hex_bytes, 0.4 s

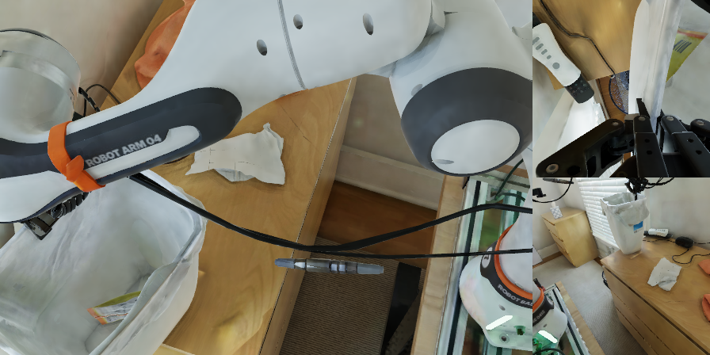R -299 713 335, 5 100 -4, 83 -7 -56, 7. Camera 991, 0 87 50, 100 0 0

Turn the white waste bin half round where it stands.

95384E6A58097C7BA1FF1
